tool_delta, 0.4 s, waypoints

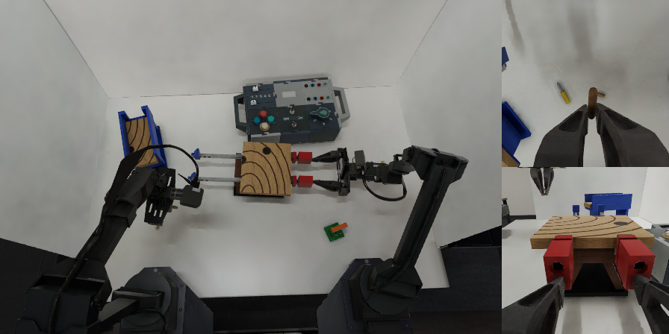R 198 922 379, -100 1 4, 4 -1 100, 66. L -236 856 248, 0 100 -1, -16 -1 -99, 6. Camera 1017, -1 92 39, 100 1 0

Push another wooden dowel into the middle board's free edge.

R500500500500500500501 L585352483502500492494
